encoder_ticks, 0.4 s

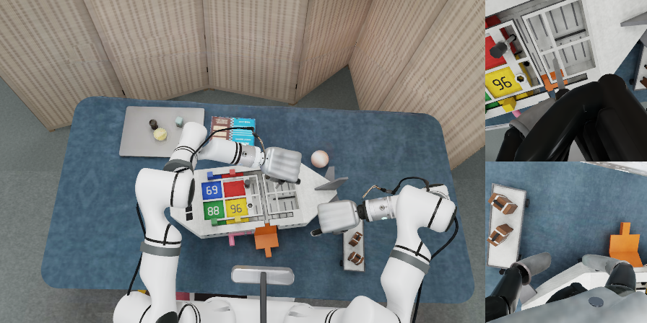R joints 71 -67 -45 -65 -123 98 11, 261 -199 199, -18 6 -98, -15 98 9, 35, tips 2 96 125, -7 128 147, -14 80 85, -30 80 74, -46 82 67. L joints -107 -76 34 -59 103 73 -34, 388 -61 280, -17 -6 -98, -15 -99 9, 18, tips 7 98 119, 27 115 142, 22 86 74, 40 82 70, 57 84 61. Camera -16 50 1337, 40 0 -92, 3 -100 1
2854,1282,1537,1308,652,3166,2168,35,2,96,125,-7,128,147,-14,80,85,-30,80,74,-46,82,67,828,1181,2432,1372,3217,2879,1657,18,7,98,119,27,115,142,22,86,74,40,82,70,57,84,61

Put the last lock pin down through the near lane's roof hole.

2854,1282,1537,1308,652,3166,2168,40,3,96,124,-8,127,146,-14,80,85,-30,80,74,-46,82,67,994,1197,2454,1369,3269,3038,1708,0,7,98,119,27,115,142,22,86,74,40,82,70,57,84,62
